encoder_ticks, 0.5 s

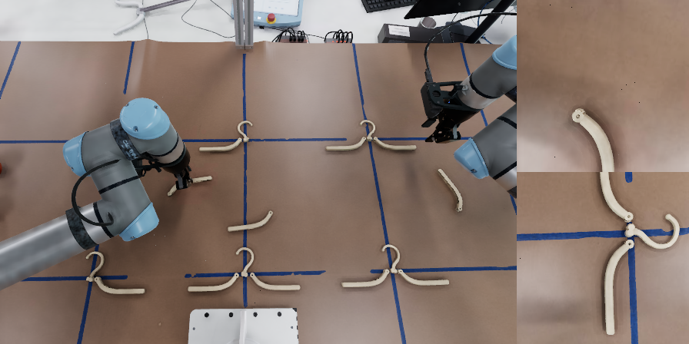R joints 62 -77 91 -79 128 -51, 562 -530 106, 0 0 -100, 100 -5 0, 45. L joints -35 -125 -88 -101 -115 195, 473 152 39, 1 -5 -100, 99 16 0, 32. Camera 190 -22 798, 36 -3 -93, -3 -100 2
2759,1174,3083,1154,3507,1472,45,1646,622,1052,898,738,4261,32

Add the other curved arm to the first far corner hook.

2759,1174,3083,1154,3507,1472,45,1652,619,1057,894,742,4243,32
